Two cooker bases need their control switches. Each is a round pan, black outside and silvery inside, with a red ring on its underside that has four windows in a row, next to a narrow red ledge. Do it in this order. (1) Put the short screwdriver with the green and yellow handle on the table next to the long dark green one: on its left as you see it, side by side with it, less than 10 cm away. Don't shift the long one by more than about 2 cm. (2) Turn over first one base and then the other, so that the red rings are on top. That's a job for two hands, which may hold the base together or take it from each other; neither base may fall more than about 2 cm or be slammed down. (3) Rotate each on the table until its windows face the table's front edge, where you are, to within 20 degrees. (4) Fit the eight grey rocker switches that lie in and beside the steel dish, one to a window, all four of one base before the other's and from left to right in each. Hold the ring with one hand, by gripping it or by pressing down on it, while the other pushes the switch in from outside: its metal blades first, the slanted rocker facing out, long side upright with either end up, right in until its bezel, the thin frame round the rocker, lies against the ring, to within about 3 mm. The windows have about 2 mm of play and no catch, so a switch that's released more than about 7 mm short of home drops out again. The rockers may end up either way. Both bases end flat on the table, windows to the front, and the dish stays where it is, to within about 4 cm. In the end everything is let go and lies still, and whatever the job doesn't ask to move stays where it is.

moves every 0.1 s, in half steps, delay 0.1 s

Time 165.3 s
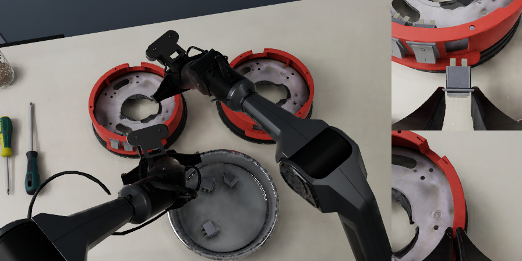C564 R476691376459580544572499570000 L473698329485580558596498527024

R500504498 L501494504
L502496502
L500496502
hold
hold
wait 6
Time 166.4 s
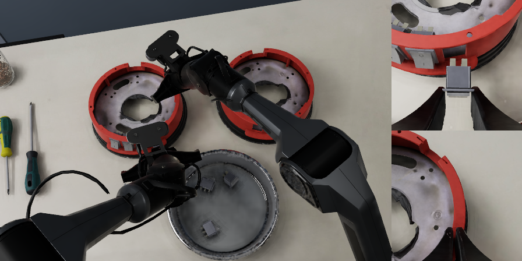C564 R476691376459580544572499570000 L473697330486580558596498527024

L497500504
L495500507502498500490
L493500509502496500490
L494500511
L494502511
L495504509500494500490
L495506507
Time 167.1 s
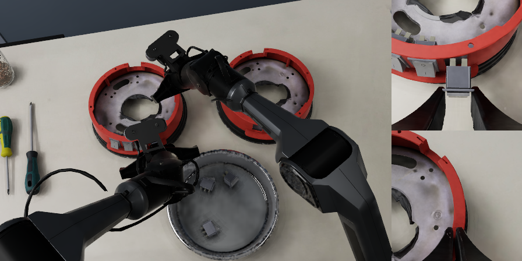C564 R476691376459580544572499570000 L472696332486579559596496528024

L497508508
L500500500500500500490
L500500500
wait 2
L503502494
L506502489
L507504479
L508504471
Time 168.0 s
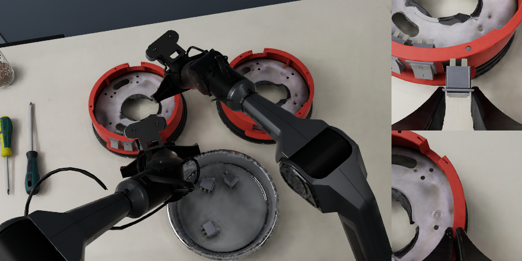C564 R476691376458580544572499570000 L473696333486579560596496528024

L506506471
L502506472
L499506476
L501506476498500502490
L498506488
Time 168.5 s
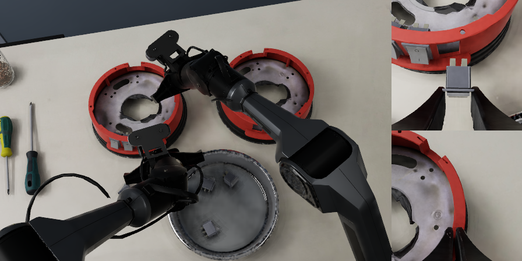C564 R476691376458580544572499570000 L475696329487579560596495527024

L492506497
L492506501496498501490
L491508505
L490508511
R500504498 L492508511
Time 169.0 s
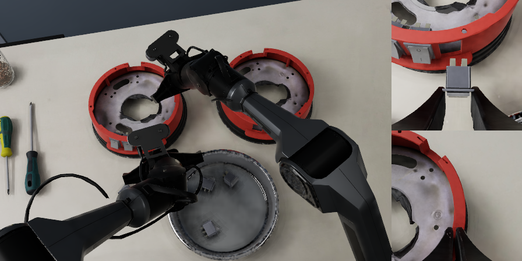C564 R476691376458580544572499570000 L474696330487579560596495527024

L497508506
L500512500
L501512496
L501514496
L501514496
L501514496
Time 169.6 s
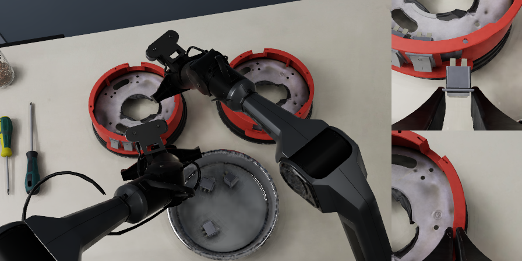C564 R476691376458580544572499570000 L474695331487579560596495527024

L501510496
L500506498
hold
hold
hold
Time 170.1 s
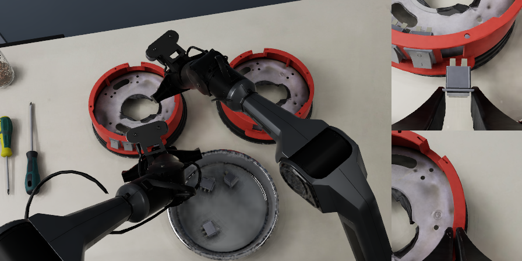C564 R476691376458580544572499570000 L474697330487580558596495528024

hold
L495502503
L493504505500498500490
L493504505
L493502505
L495500503
L497498504
hold
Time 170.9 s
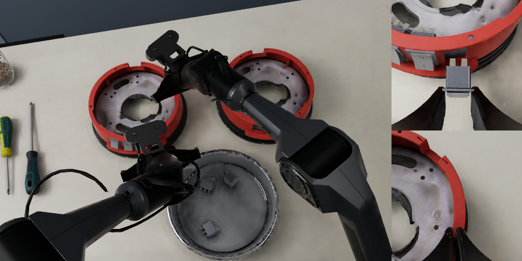C564 R476691376458580544572499570000 L472697331486580558596495529024

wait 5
L497500504
L495500507502498500490
L495500509
L496500512502496500490
L499500510
L497500508
L495500505
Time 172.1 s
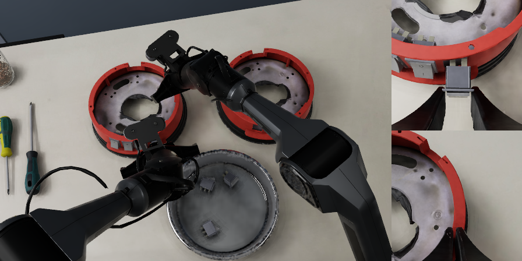C564 R476691376458580544572499570000 L472697333486580559595495530024

L495500505500498500490
L493502503
L492504503500496500490
L492504501
L492506501
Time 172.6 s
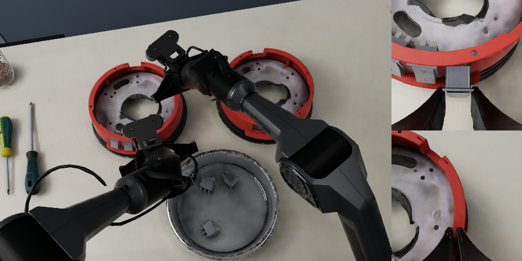C564 R476691376458580544572499570000 L471697334485580559595495531024

L494504501
L492502501
L494502501
L494502499
L494502499
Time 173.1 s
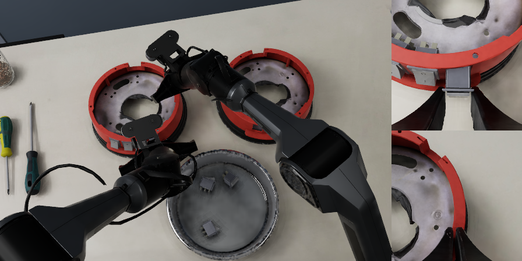C564 R476691376458580544572499570000 L471698335485580559595494531024

L494502499
L492502499
L494502499
L494502499
L494502499
L494502499
L494502499
L494502499
L496502499
L496502499
R502504498 L496502497
L496502497
hold
hold
hold
R500504498 L500500500
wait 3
L499498504490492499490
L499496510482482495490
L500494514479478495490
L502496512481476493490
L503498510487482494490
L505498511493488495490
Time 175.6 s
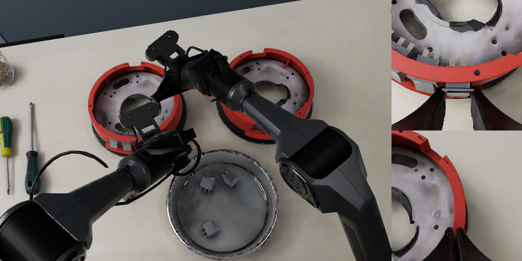C564 R476691376458580544572499570000 L470697337480586547589497545024

R500504498 L505498507496494497490
L505498509
L505498509500500498514
L505498509500500498507
L505498509
